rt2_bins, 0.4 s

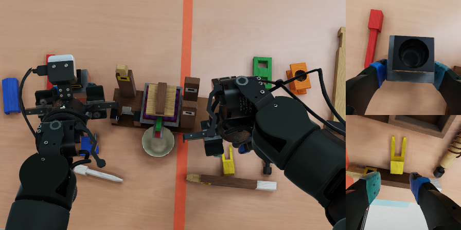R 239 -92 62, -17 -3 -98, 17 -99 0, 32. L 350 195 45, 68 8 -73, 12 -99 1, 48. Camera 44 4 914, 29 1 -96, 3 -100 0

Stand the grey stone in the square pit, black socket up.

0 128 129 128 128 129 129 164 128 128 128 128 128 128 247
